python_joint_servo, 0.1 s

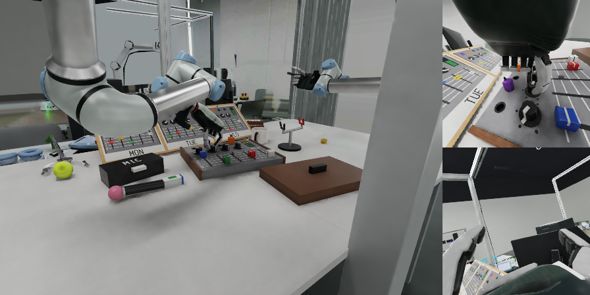R joints 85 -81 83 -190 -81 5, 771 -800 395, 59 71 37, 80 -53 -27, 94, tips 37 78 213, 34 190 206, 11 102 144, -14 105 142, -31 108 141. L joints -38 -144 -85 30 118 131, 527 -3 62, 0 0 -100, 29 -96 0, 30, tips -29 98 211, -32 141 212, -14 98 148, 10 103 143, 26 109 141. Camera -361 557 398, 78 -54 -31, -57 -82 0
right.servo_j([1.490, -1.421, 1.457, -3.322, -1.418, 0.079])
right.gripper.move(0.094)
right.move_thumb(0.037, 0.078, 0.213)
right.move_index(0.034, 0.190, 0.206)
right.move_middle(0.011, 0.102, 0.144)
right.move_ring(-0.014, 0.105, 0.142)
right.move_little(-0.031, 0.108, 0.141)
left.servo_j([-0.657, -2.509, -1.490, 0.529, 2.067, 2.287])
left.gripper.move(0.030)
left.move_thumb(-0.029, 0.098, 0.211)
left.move_index(-0.032, 0.141, 0.212)
left.move_middle(-0.014, 0.098, 0.148)
left.move_ring(0.010, 0.103, 0.143)
left.move_little(0.026, 0.109, 0.141)

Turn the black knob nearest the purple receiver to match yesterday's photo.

left.servo_j([-0.630, -2.497, -1.530, 0.589, 1.960, 2.261])
left.gripper.move(0.022)
